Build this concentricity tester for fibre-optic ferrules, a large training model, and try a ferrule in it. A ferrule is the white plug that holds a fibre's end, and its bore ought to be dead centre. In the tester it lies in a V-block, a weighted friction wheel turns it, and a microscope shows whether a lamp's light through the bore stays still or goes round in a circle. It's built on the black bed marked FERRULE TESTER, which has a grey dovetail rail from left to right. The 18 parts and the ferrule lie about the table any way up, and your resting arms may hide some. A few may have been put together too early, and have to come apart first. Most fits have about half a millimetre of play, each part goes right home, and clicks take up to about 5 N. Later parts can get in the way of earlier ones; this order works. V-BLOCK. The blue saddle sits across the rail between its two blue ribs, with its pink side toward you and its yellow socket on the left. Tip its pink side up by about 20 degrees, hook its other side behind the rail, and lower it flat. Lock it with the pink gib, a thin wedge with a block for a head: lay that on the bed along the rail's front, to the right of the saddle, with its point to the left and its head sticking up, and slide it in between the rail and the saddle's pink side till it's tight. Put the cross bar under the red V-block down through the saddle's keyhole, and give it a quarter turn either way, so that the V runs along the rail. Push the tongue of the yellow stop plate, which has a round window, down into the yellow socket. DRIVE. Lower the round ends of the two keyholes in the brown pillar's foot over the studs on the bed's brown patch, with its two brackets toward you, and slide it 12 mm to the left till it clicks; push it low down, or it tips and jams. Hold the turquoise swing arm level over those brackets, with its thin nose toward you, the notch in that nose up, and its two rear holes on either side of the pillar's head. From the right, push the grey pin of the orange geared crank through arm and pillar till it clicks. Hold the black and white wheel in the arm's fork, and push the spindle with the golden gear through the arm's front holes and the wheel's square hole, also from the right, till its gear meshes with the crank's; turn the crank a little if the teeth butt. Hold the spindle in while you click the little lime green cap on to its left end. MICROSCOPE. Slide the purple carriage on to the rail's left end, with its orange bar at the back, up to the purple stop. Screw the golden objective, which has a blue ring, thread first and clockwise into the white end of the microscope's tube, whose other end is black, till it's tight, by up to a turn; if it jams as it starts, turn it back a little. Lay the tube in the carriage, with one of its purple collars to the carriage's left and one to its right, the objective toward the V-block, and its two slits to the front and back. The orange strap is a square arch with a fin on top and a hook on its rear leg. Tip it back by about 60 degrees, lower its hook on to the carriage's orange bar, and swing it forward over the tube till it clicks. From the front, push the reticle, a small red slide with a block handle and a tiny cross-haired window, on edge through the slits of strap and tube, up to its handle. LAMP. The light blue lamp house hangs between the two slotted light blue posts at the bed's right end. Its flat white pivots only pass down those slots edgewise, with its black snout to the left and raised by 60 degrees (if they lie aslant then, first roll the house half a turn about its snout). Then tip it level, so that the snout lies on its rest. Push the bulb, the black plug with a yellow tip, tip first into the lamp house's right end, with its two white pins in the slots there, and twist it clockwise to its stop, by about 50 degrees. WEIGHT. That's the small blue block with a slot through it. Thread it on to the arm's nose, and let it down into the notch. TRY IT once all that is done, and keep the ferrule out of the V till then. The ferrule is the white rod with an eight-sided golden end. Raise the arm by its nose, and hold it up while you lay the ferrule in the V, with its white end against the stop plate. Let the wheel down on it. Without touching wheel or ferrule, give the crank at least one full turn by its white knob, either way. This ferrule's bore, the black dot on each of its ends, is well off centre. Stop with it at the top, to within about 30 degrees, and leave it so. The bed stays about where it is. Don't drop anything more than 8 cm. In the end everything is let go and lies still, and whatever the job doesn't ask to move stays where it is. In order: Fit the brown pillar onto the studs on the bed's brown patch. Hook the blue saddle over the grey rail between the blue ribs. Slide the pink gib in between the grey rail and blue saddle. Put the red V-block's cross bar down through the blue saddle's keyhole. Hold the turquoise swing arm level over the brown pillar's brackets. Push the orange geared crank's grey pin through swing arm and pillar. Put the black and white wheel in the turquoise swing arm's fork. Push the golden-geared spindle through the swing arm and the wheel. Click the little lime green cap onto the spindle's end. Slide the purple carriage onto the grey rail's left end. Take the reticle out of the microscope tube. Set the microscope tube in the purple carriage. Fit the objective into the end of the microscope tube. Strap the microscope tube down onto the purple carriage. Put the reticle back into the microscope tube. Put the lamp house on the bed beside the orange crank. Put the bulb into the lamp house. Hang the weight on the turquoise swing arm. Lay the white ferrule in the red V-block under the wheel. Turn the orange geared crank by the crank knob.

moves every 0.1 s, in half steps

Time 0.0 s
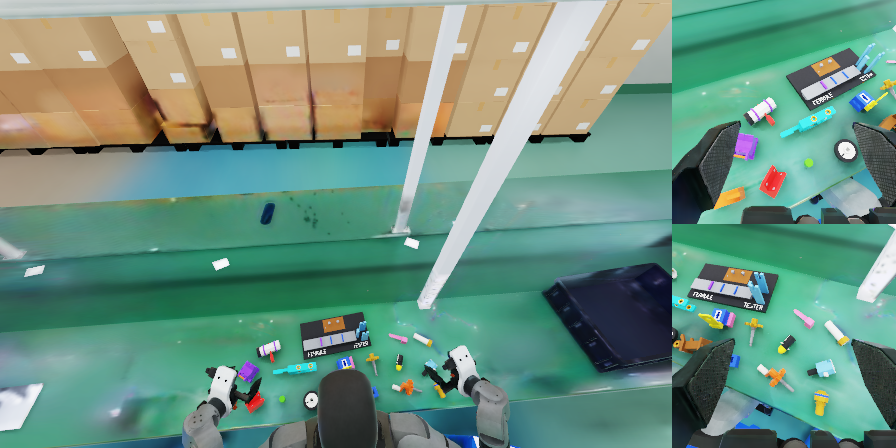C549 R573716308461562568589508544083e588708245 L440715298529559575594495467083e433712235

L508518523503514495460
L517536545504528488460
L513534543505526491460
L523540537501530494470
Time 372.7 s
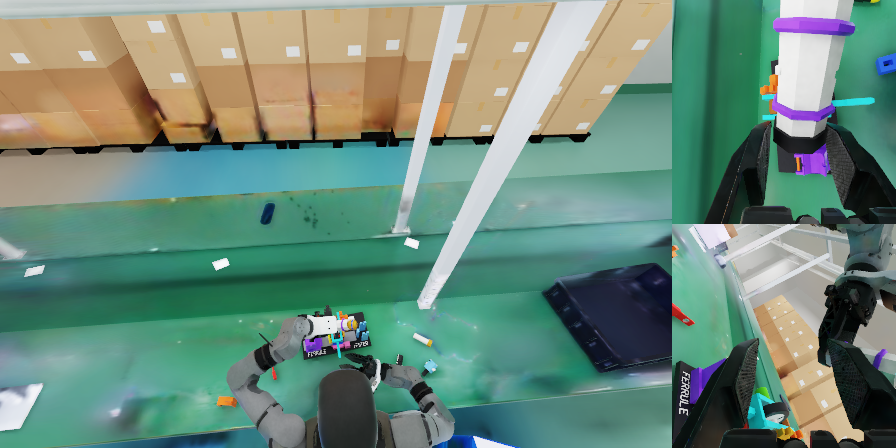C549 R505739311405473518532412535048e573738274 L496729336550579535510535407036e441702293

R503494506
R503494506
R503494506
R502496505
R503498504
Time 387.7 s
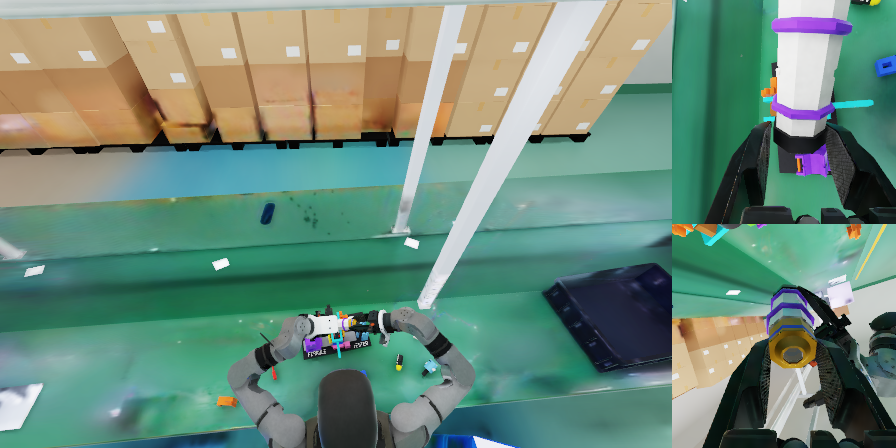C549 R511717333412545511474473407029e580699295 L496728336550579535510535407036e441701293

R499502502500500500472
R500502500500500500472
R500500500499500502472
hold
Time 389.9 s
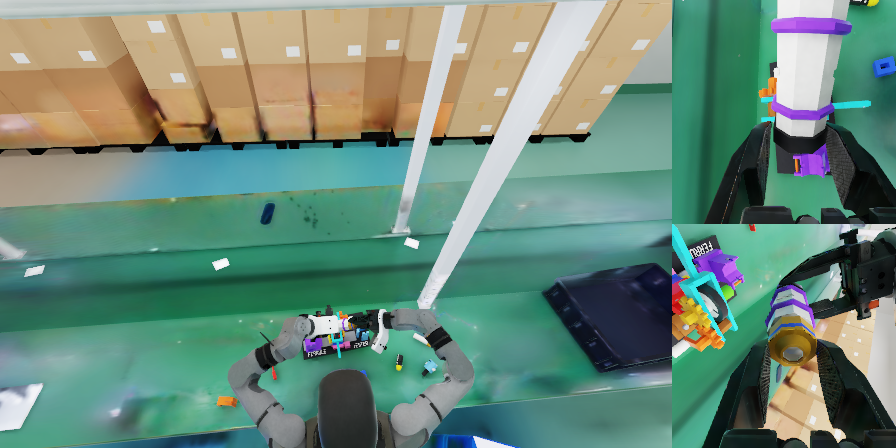C549 R512718334413547513452412497029e579696296 L497728335550579534510534406036e441701293

R500500496
R500500496
R500500496498500499514
R499500497498500499512
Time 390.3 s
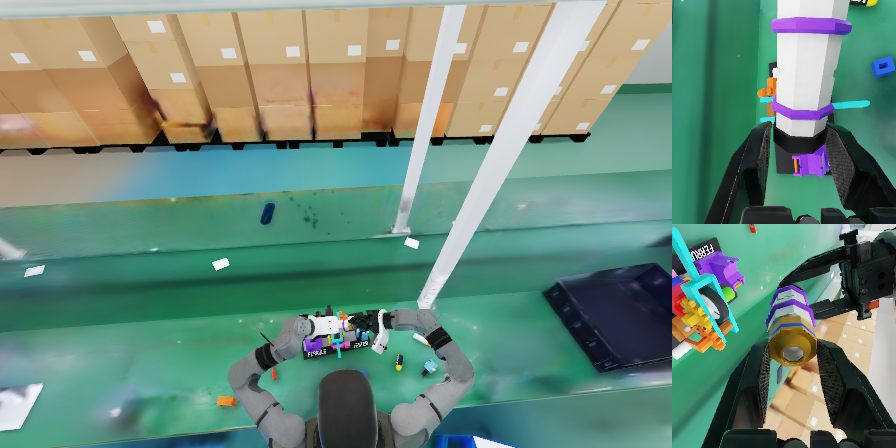C549 R512718333413547513452412498035e579696296 L497728335550579534510534406036e441701293

R501500498498500499510
R498496499
R498496499
hold
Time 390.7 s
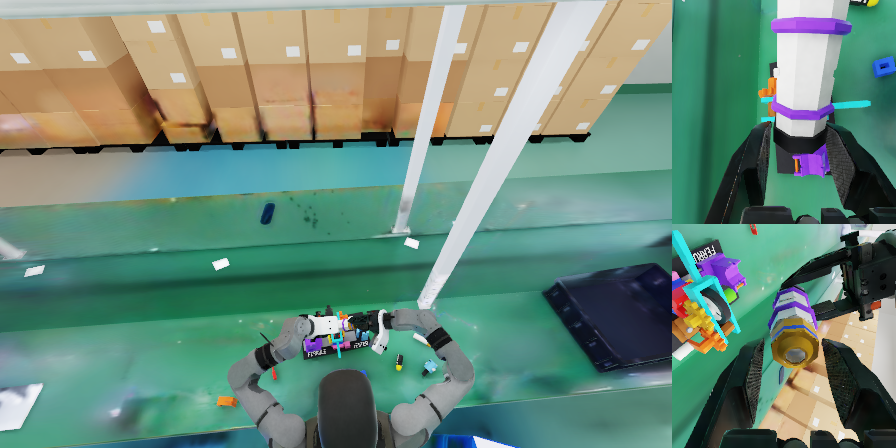C549 R512718333413548513452412499040e579696296 L496728335550579534510534406036e441701293

hold
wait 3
R507496499 L474500486494498508490
R517490498 L447498472489496517490
R522488496 L431498463488494523490
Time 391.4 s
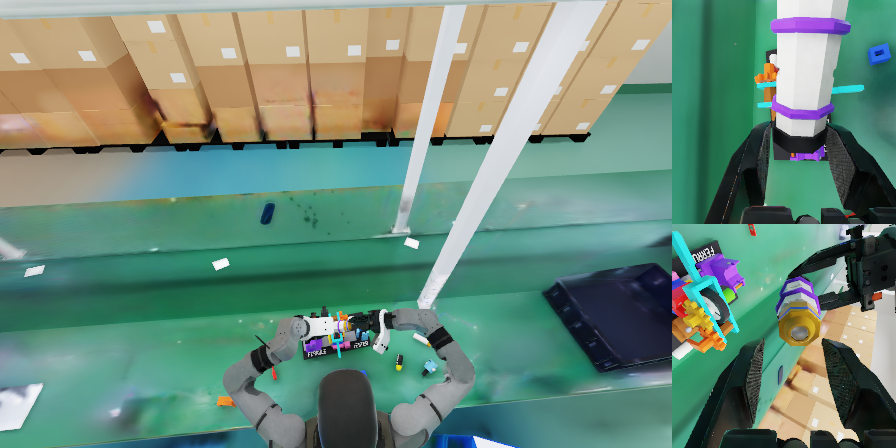C549 R513717333413547512452412499040e579696295 L491727332545583533510532406036e439699291

R529486497 L431516476481496522490
R529484497 L429534496474496522490
R524486497 L440534511477498517490
R523494494491504504500 L441542504477496517490
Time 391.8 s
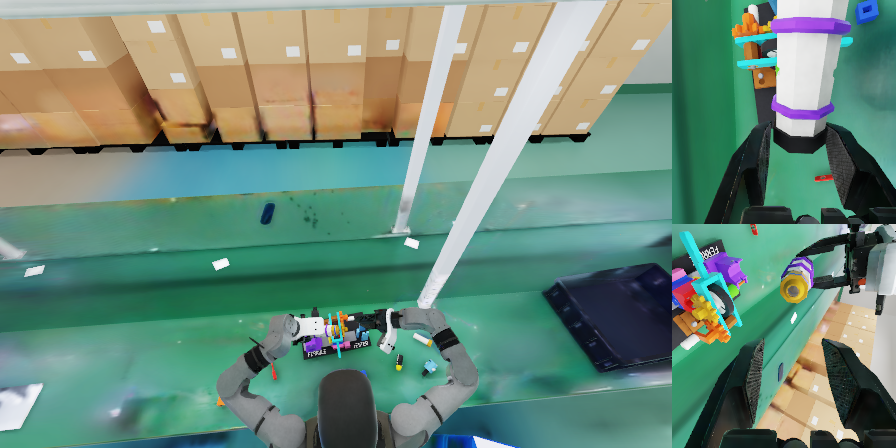C549 R517715332413547512452412499040e580695293 L480732331535591521507520402036e437697287

R524502493483508507500 L441552491475496516490
R522504493482508508500 L446552487475496516490
R520506493478510511500 L448558488475494516490
R518508492475514514500 L447562489474490518490
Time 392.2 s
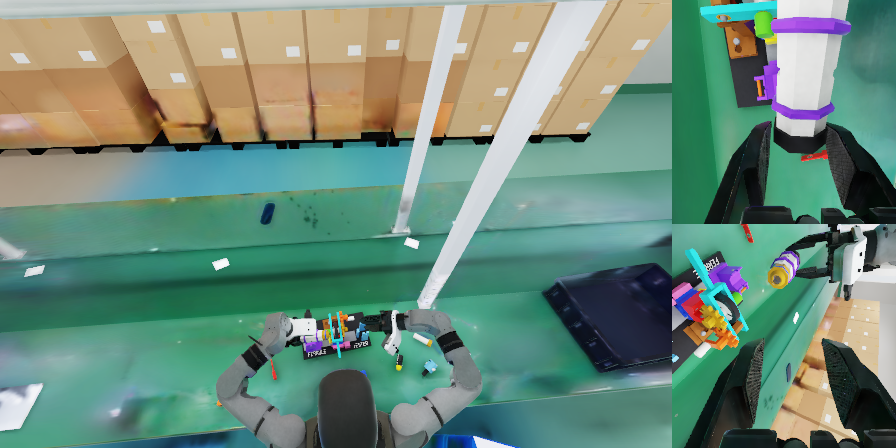C549 R521715331411544512457410511040e582695291 L471741329526596509509507401036e436698287

R517506493475514512500 L453558491477490517490
R513506493472514514500 L460560503481488519490
R514504494469518520500 L462564516485486524490
R519506494464522521500 L469560524490486522490
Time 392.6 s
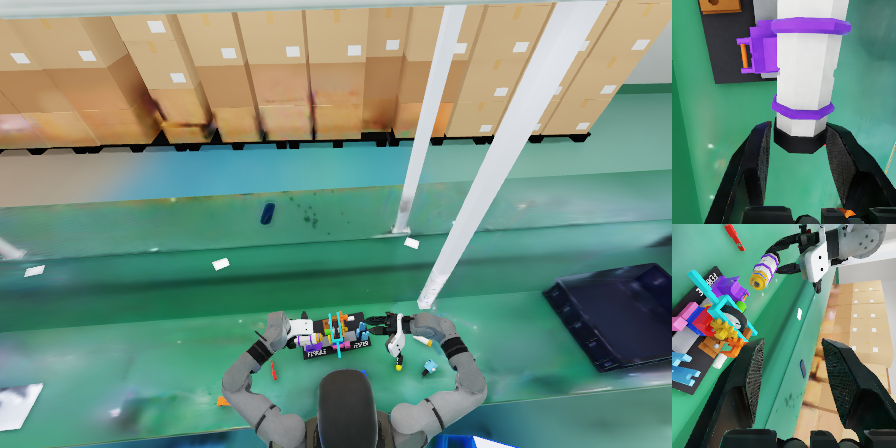C549 R524716330409538514467410530040e584695288 L465751329515599500514497401036e438701290

R518502496465522522500 L474550527496486520490
R517500498465522522500 L483534523500488516490e520500522
R519502499465524522500 L489524521501490514490e519496519
R521504500465526522500 L496520512500494509490
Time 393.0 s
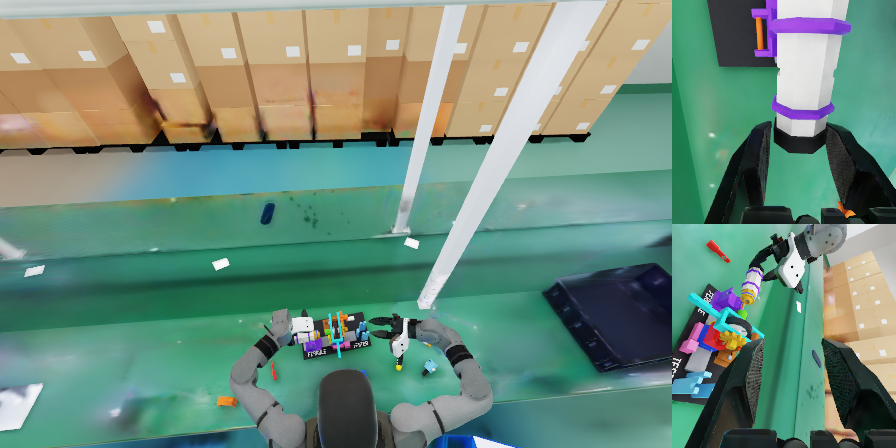C549 R527716330407530520484415550040e586694283 L462757333506600500520499402036e442702294

R521504500465526522500 L505522507499496506490
R522506501466526520500 L511520506
R524506502466526520500 L517524502
R526508503465528520500 L511516501
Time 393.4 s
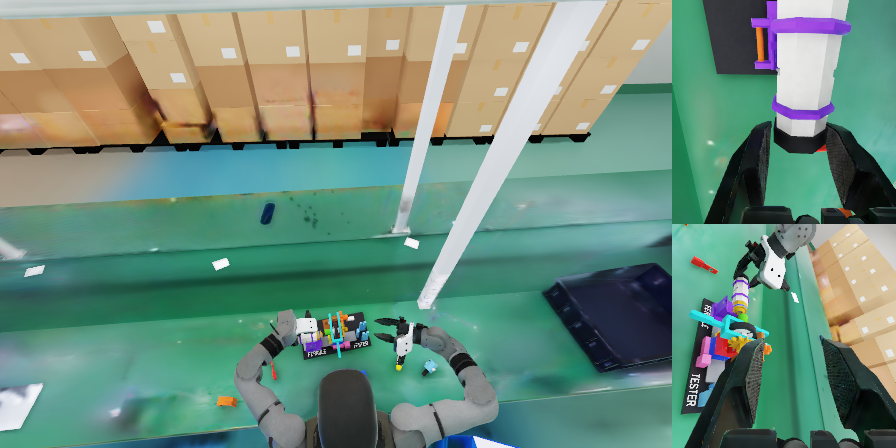C549 R530716330407523529502425567040e587692279 L465760334504600500520499402036e444704296

R528508504465528520500 L504508500
R530510503465528520500
R530512503466528520500
R533516502467530519500
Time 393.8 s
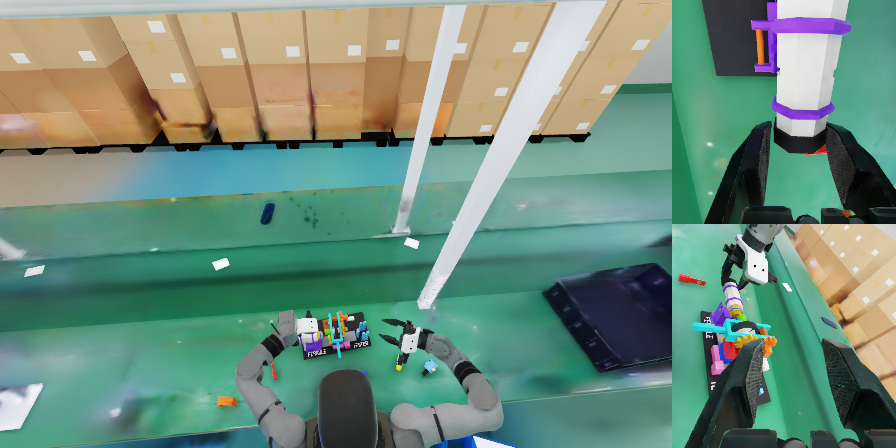C549 R535717330410519540522441577040e587691275 L465761334504600500521500402036e444704296

R535516503465530518500
R538516502465530518500
R538518502465530518500
R538522500468530517500
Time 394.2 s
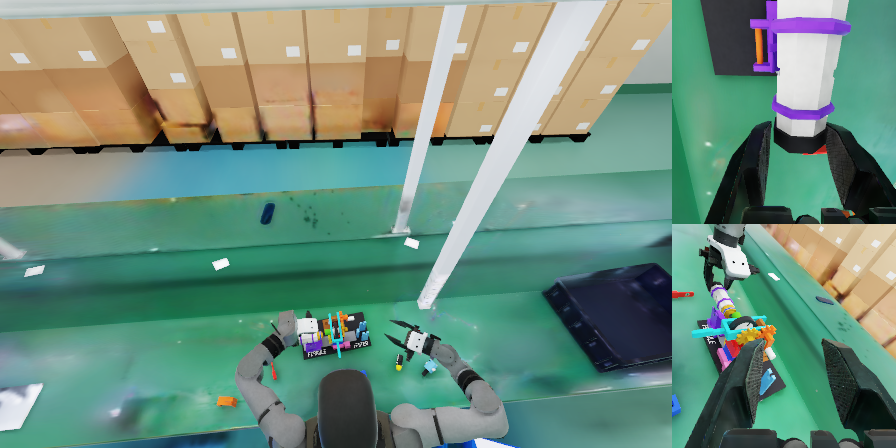C549 R541719331416517552542459581040e587688272 L465761334504600500521499402036e444704296

R540524501468532517500
R543526500466532516500
R545528501466534516500
R541530499469530515500
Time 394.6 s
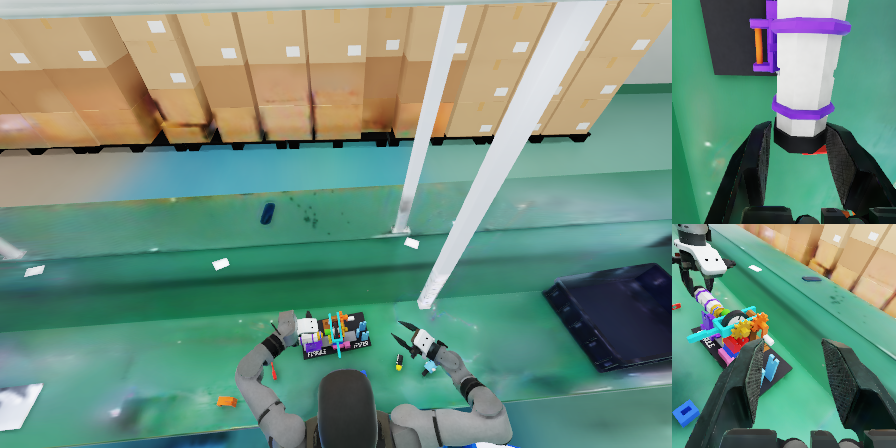C549 R548721332425519564560477577040e587686269 L465761334504600500521499402036e444704296

R536530497472526514500
R531526496476522510500
R521520495484514505500
R517520493486512504500
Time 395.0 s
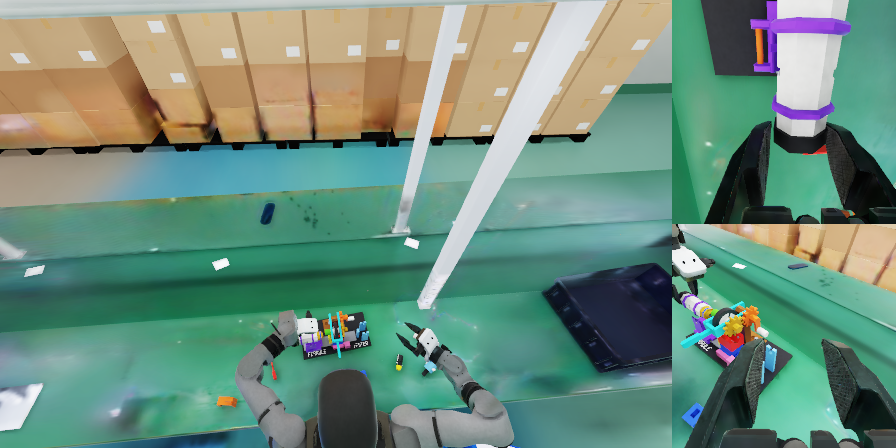C549 R552724333432521570569489571040e586685268 L465761334504600500521499402036e444704296

R515522492486510504500
R515522492486510504500
R516520495487510502500
R516520495487510502500
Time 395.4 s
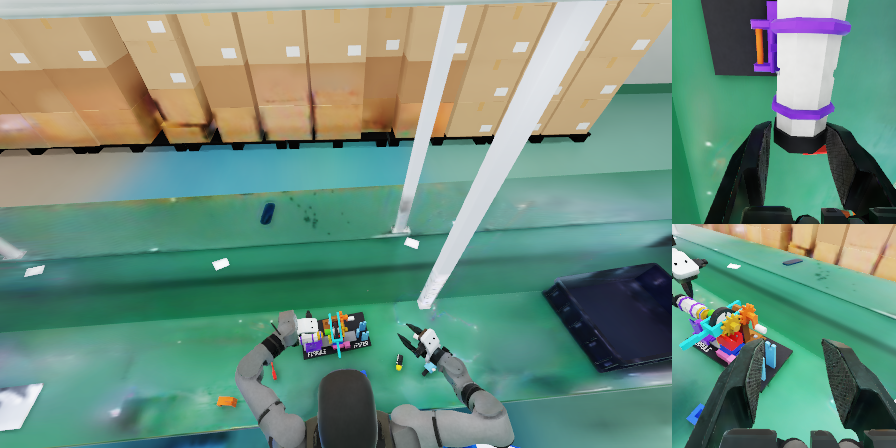C549 R554725333435522572573495568040e586685268 L465761334504600500521499402036e444704296

R517520493487510502500
R515520492487508502500
R511516492488506501500
R506514492491504500500
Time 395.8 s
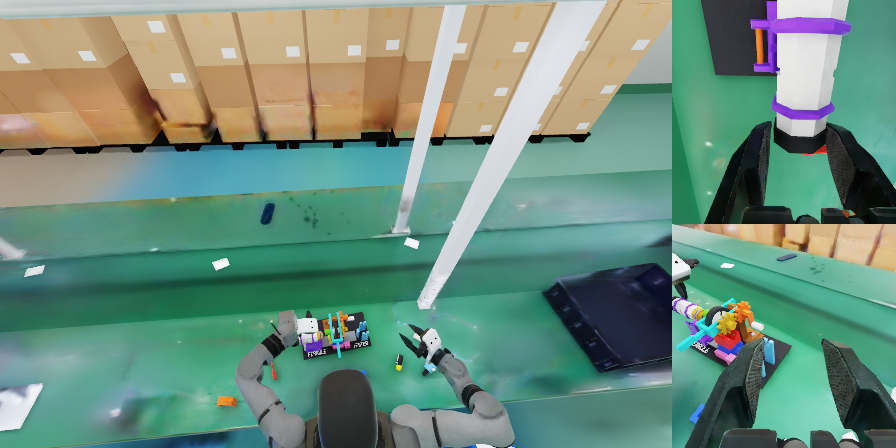C549 R555727333437524574576499565040e586685268 L465761334504600500521499402036e444704296

R505512491494502499500
R504510493
R504510493
R503508495
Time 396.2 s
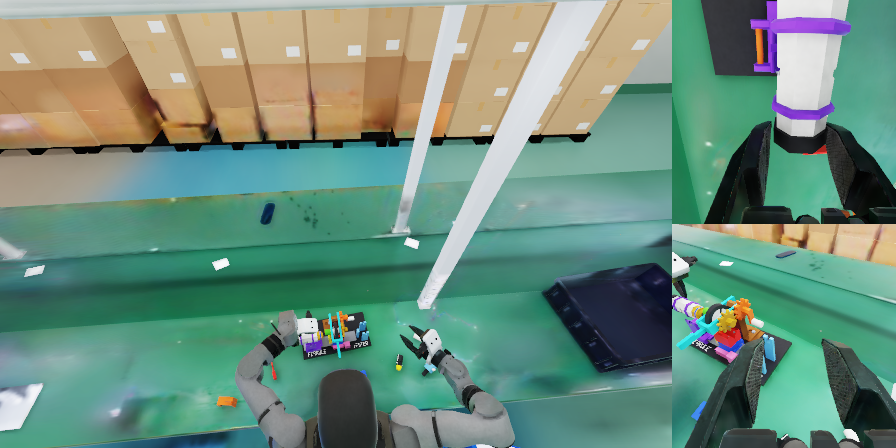C549 R556727332438525574577500564040e586685268 L465761334504600500521499402036e444704296

R500506496
R499504497
hold
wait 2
L504506502
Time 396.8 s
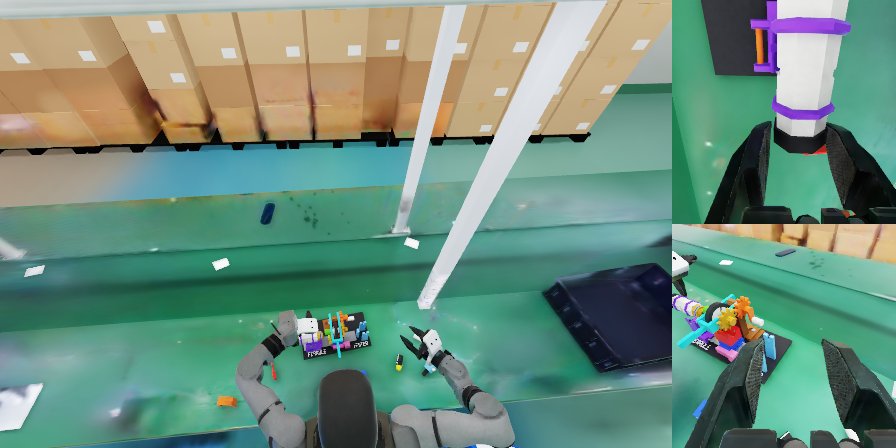C549 R556728332438525574577501564040e586685268 L465761334504600500521499402036e444704296

L505512503502500496490
L504514505
L504512502
L504508505
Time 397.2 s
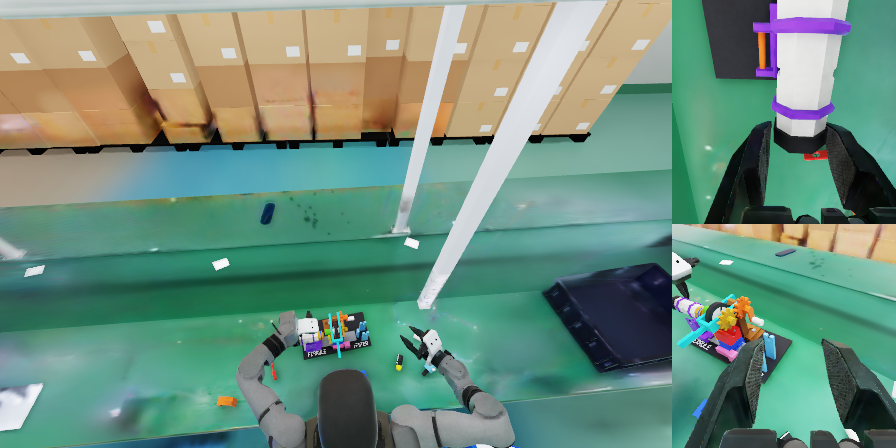C549 R556728332438525574577501564040e586685268 L466763335504600501522500402036e445705296

L508510502
L509512500
L507512499
L504508500
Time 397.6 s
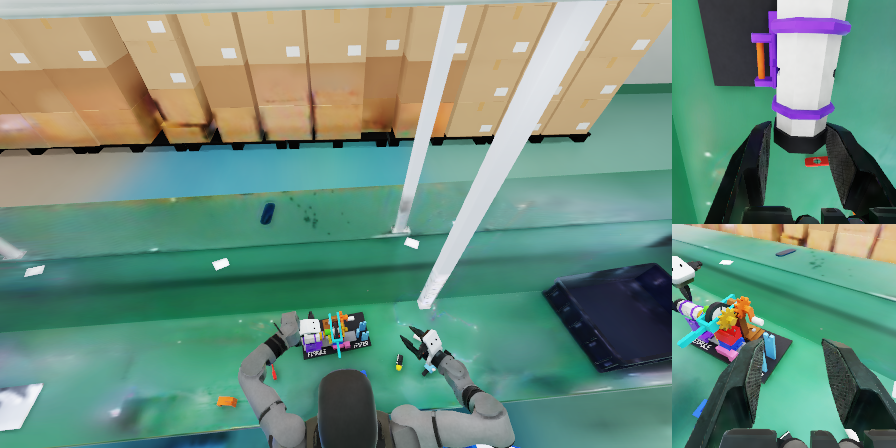C549 R556728332438525574577501564040e586685268 L467764335505600501521500402036e445706297

hold
hold
hold
hold
L501504498
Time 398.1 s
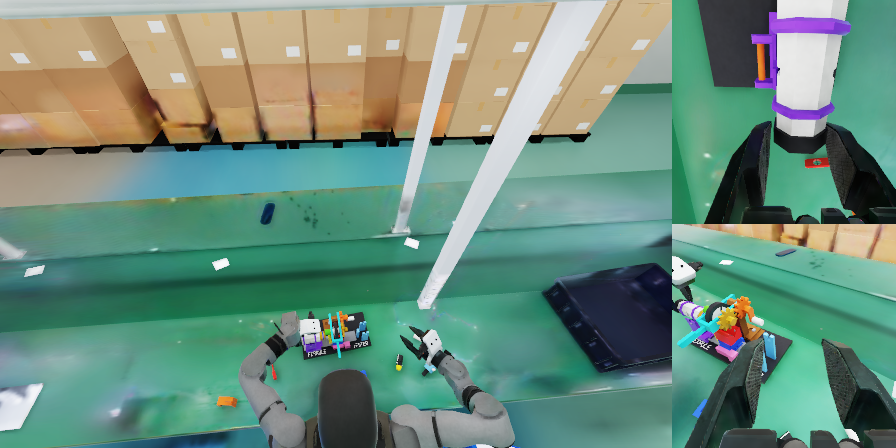C549 R556728332438525574577501564040e586685268 L467765335505600501521500402036e446707297

L501506498
L501510498
L500512500
L500512500
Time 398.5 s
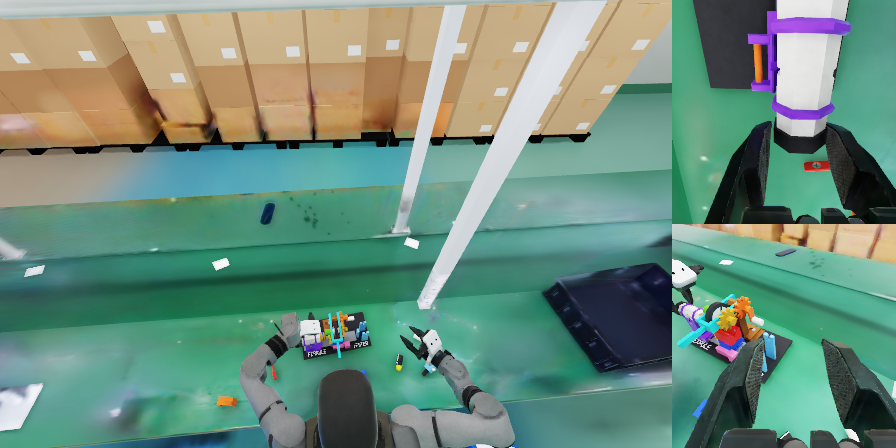C549 R556728332438525574577501564040e586685268 L467766335505600501522500402036e446708297

L500512500
L500512500
L499510497
L499506497
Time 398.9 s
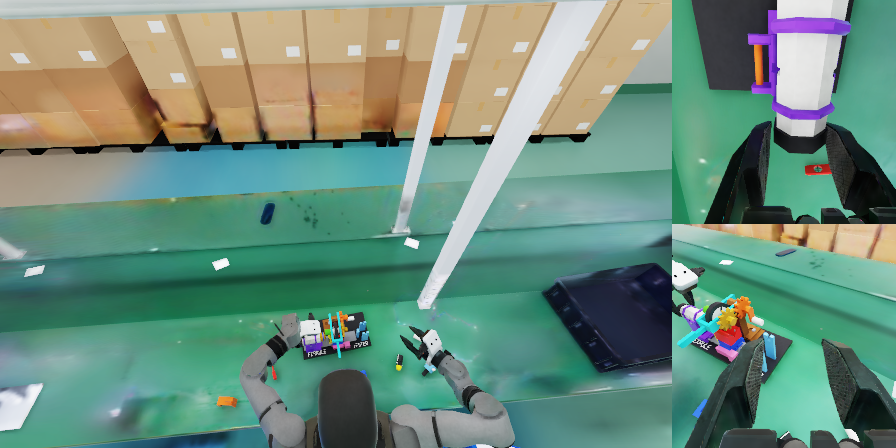C549 R556728332438525574577501564040e586685268 L467768335505600501522500402036e446709297

L500506496
L500506496
L497506496
L497506496
L497506496
L497506496
L497506496
L497506496
L499504497
L501500498
L501500498500500500514
L501502498500500500511
L501502498500500500509
L499500497
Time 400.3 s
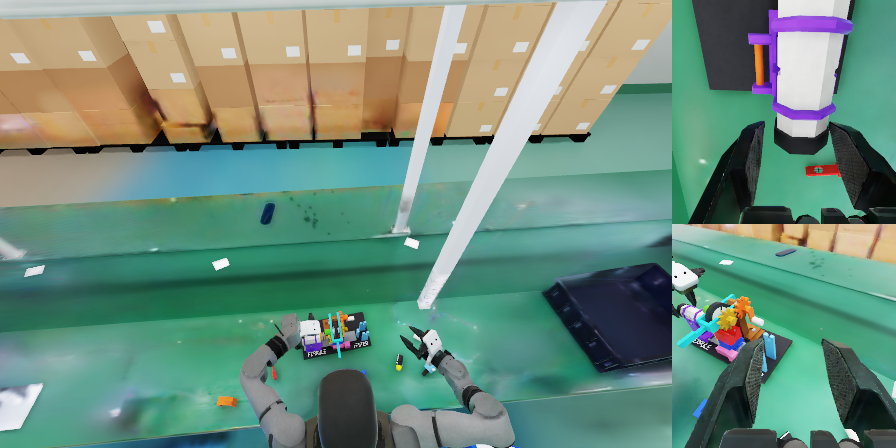C549 R556728332438525574577501564040e586685268 L467768335505600502522501402046e446709297

hold
hold
hold
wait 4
L500486500
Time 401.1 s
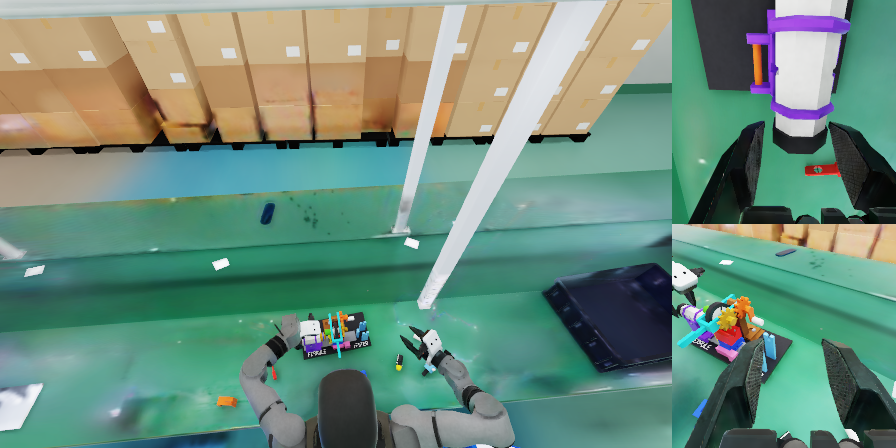C549 R556728332438525574577501564040e586685268 L467768335505600502522500402046e446708297

L498474499
L498462499
L500462500
L486462497502500501500
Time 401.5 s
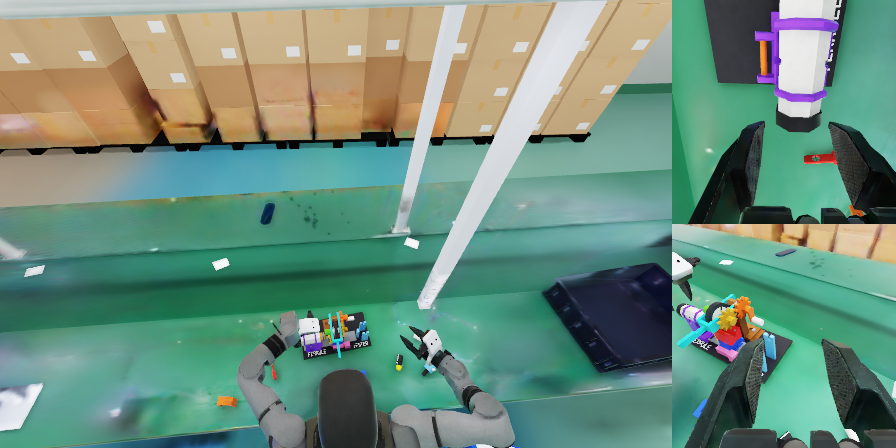C549 R556728332438525574577501564040e586685268 L466762335505600502522501403046e444705296

L471464496504500505500
L449470489505502507492
L440478486506504510492
L428484477505506512500
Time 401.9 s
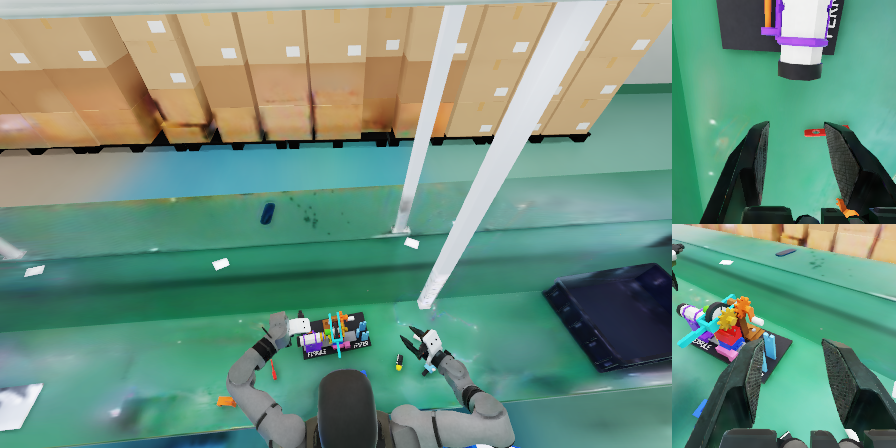C549 R556728332438525574577501564040e586685268 L457757333502600505524504403039e439701291

L427486475505508512500
L432488470503510511500
L435494465500512509500
L435498460496514507500
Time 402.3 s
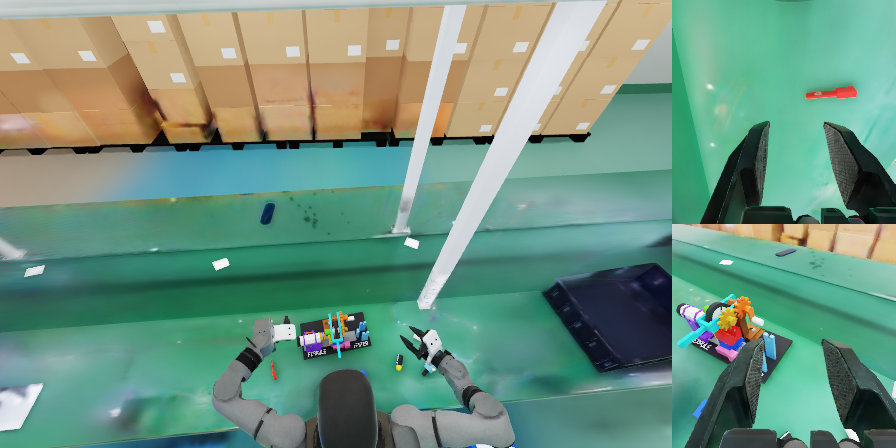C549 R556728332438525574577501564040e586685268 L444754327497600507520507402039e434698282

L433502455494514506500
L434508453492516502500
L435512452491516500500
L435514452489516499500
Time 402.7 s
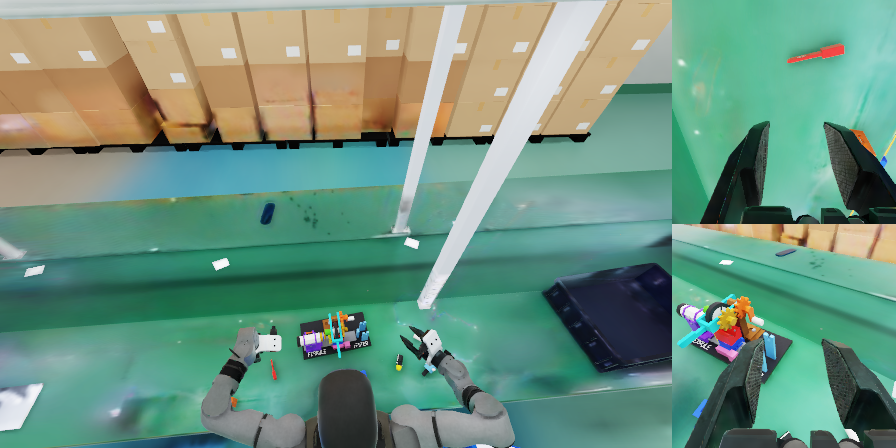C549 R556728332438525574577501564040e586685268 L433755319497600503512503401039e430696274

L433516448491514500500
L434518446492514498500
L434518446494512499500
L436518445496512500500
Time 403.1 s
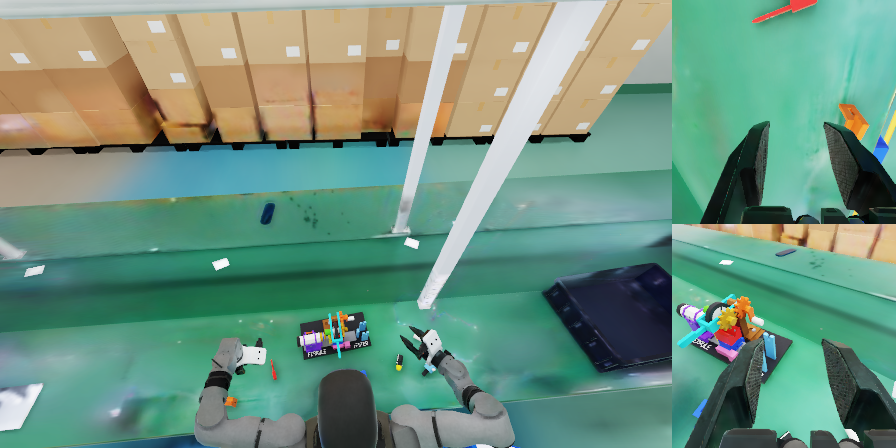C549 R556728332438525574577501564040e586685268 L422757310498600499505499400039e429695268

L436520441495510502500
L436520438495510502500
L439526436496508503500
L440528434498506504500
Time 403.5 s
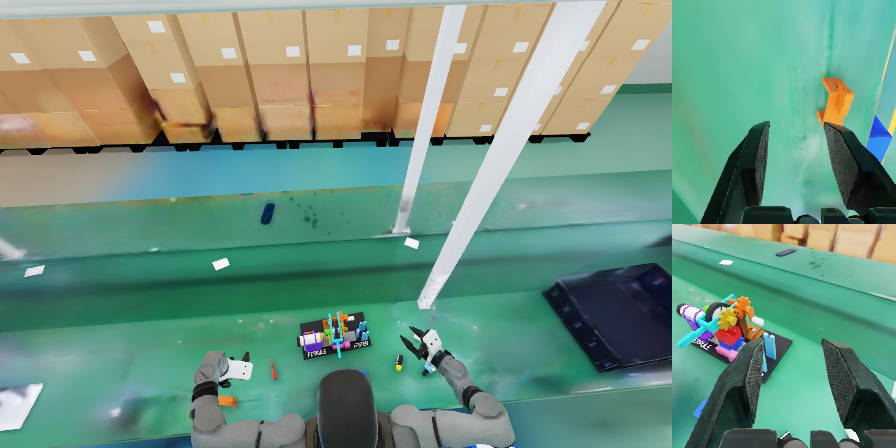C549 R556728332438525574577501564040e586685268 L413761301497600498499498400039e429695264

L447528438
L459520453
L466522461
L473526465
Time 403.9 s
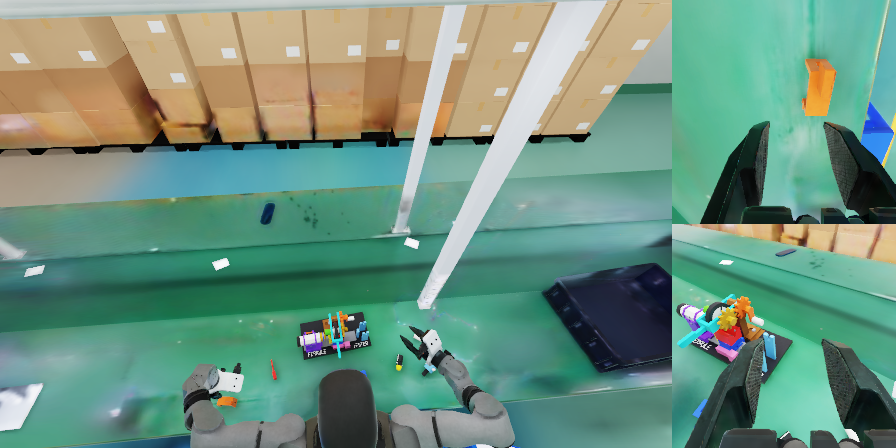C549 R556728332438525574577501564040e586685268 L407764295497600500497499400039e429695263

L477528467496500503500
L481524472
L482520474
L484518475
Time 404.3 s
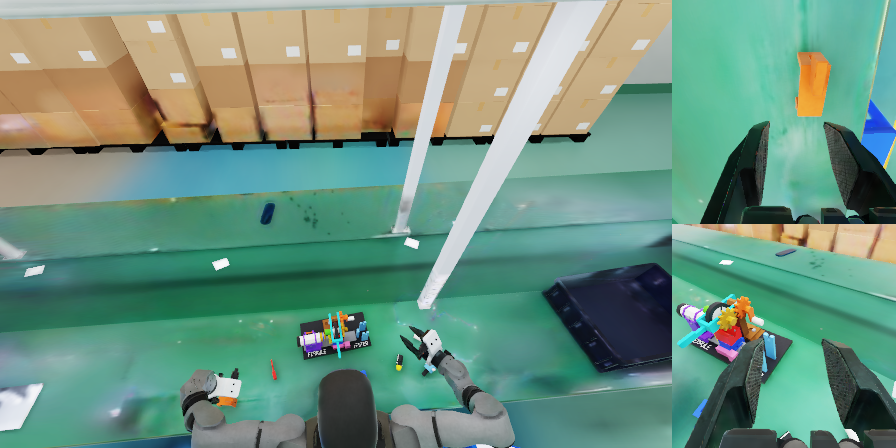C549 R556728332438525574577501564040e586685268 L405768292497600500497500400039e428697264

L484516475496498503500
L486514475
L486514475
L487514477
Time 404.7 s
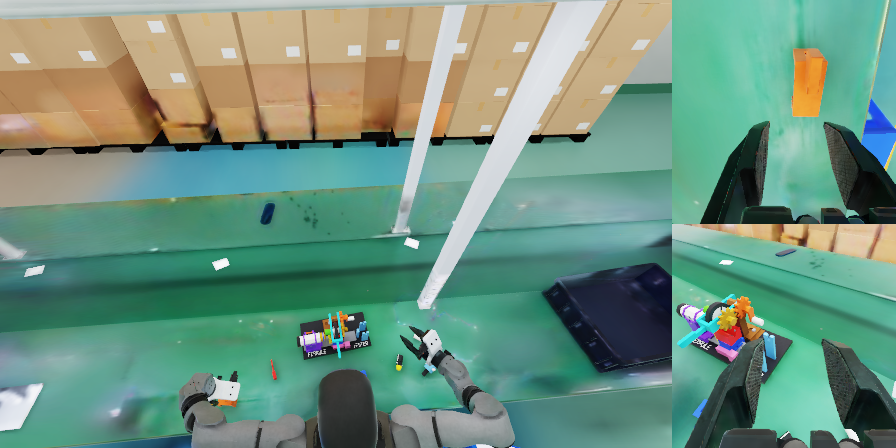C549 R556728332438525574577501564040e586685268 L404769291496600501497501400039e428698264

L487512477
L488508480
L490506481
L492506482
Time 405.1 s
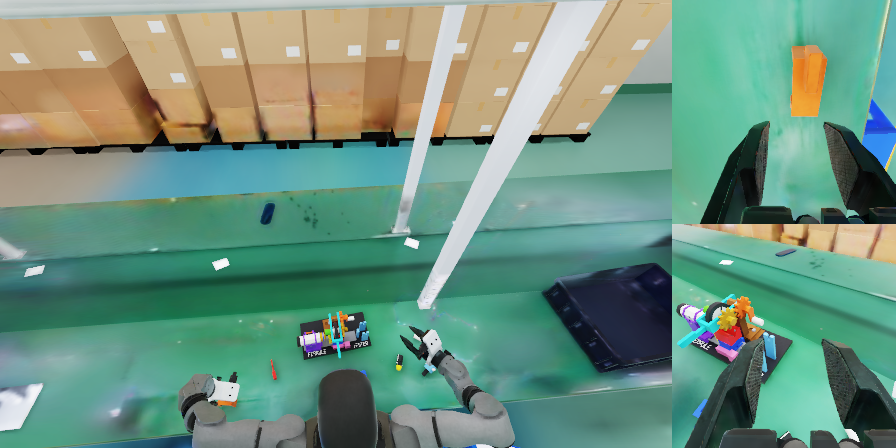C549 R556728332438525574577501564040e586685268 L403770291496600501497501400039e428698265

L493506480
L493506480
L492502485
L495500493
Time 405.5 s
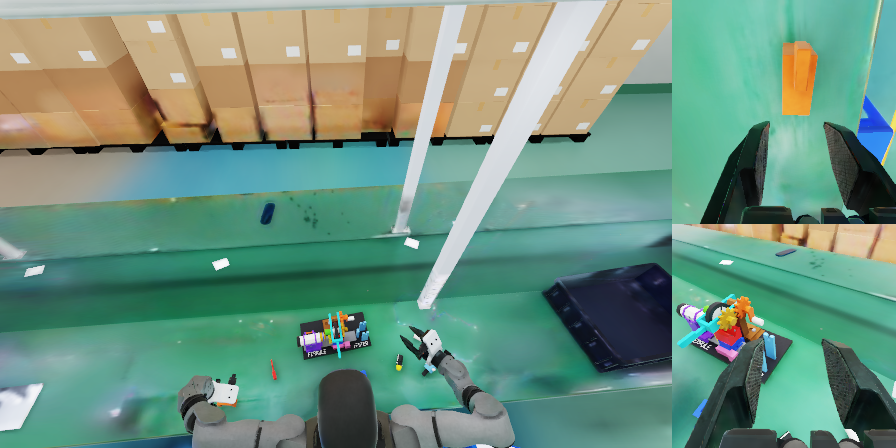C549 R556728332438525574577501564040e586685268 L402771289496600499497499400039e428699265

L497500496
hold
hold
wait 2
L500514500
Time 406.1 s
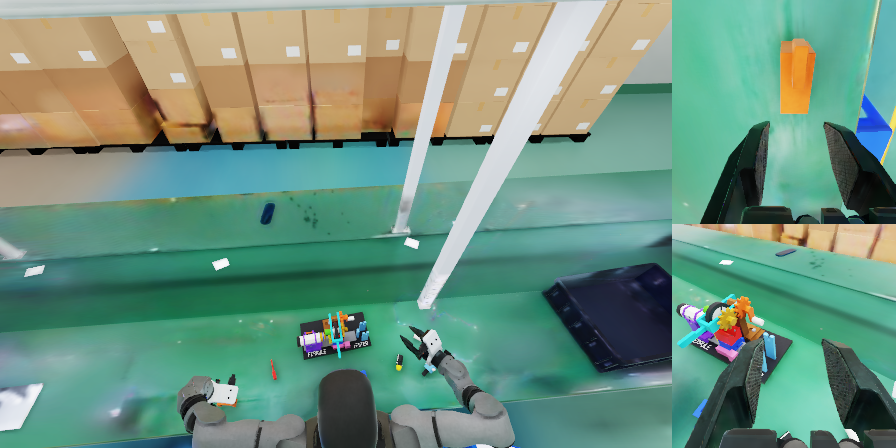C549 R556728332438525574577501564040e586685268 L402771289496600499497499400039e428699265

L501528498496502498500
L500524500
L496520500
L494516499
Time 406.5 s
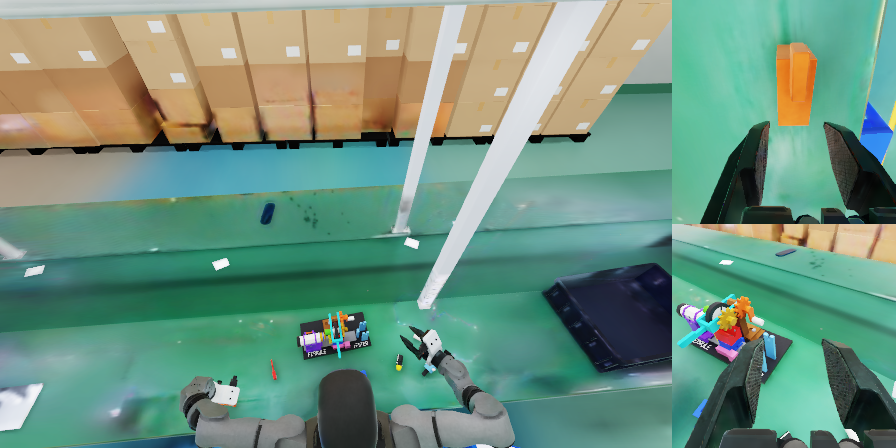C549 R556728332438525574577501564040e586685268 L402775288496600497496496400039e428702267

L496520500
L496512500
L497510501
L497508501
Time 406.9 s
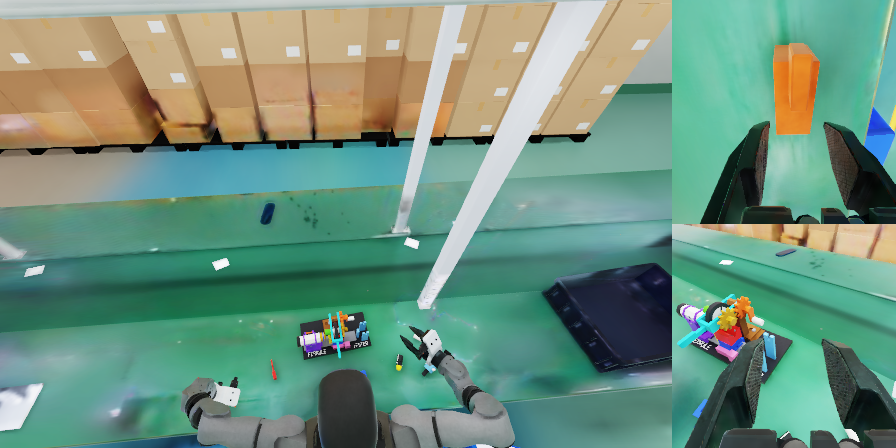C549 R556728332438525574577501564040e586685268 L402778288496600496496496400039e428704268

L499512502
L497512501
L497512501
L497508501
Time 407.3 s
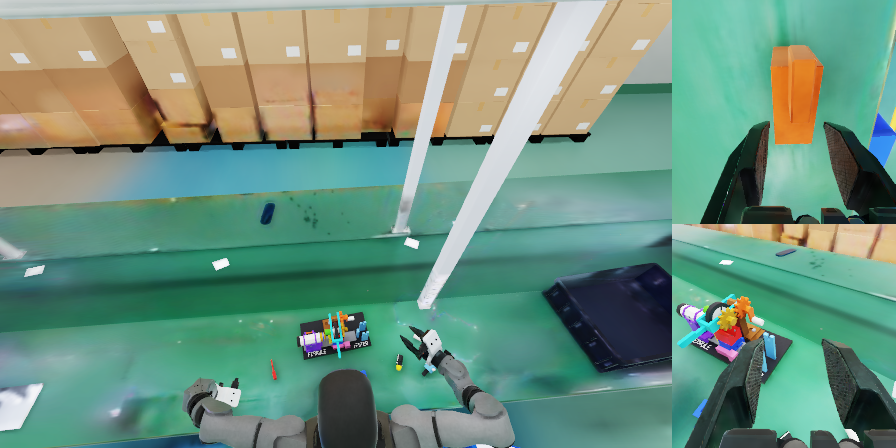C549 R556728332438525574577501564040e586685268 L402780288496600496496496400039e429706269

L498504504502498501462
L498500504502498501462
L499500502502498501476
L501500503502498501477
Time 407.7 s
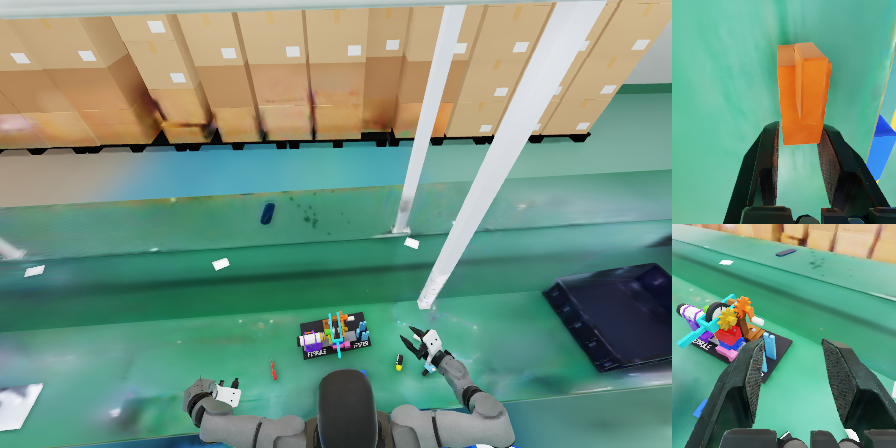C549 R556728332438525574577501564040e586685268 L402781288496600496496496400024e429706269

L501500503502498501477
hold
hold
hold
